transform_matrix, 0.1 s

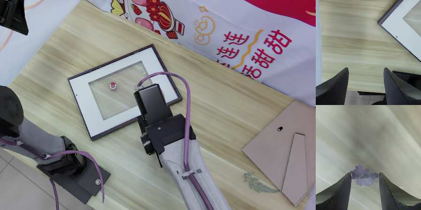R 187 51 72, 15 22 -97, 78 -63 -2, 33. L 204 459 270, 36 5 -93, 18 -98 1, 42. Camera 103 2 699, 26 17 -95, 55 -83 0
right matrix: 0.609 0.779 0.149 0.187 0.749 -0.627 0.215 0.051 0.261 -0.019 -0.965 0.072; gripper: 0.033
left matrix: 0.918 0.176 0.357 0.204 0.169 -0.984 0.051 0.459 0.360 0.013 -0.933 0.270; gripper: 0.042

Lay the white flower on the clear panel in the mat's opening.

right matrix: 0.611 0.768 0.192 0.201 0.732 -0.641 0.232 0.084 0.301 -0.001 -0.954 0.081; gripper: 0.000
left matrix: 0.918 0.176 0.357 0.204 0.168 -0.984 0.052 0.458 0.360 0.013 -0.933 0.270
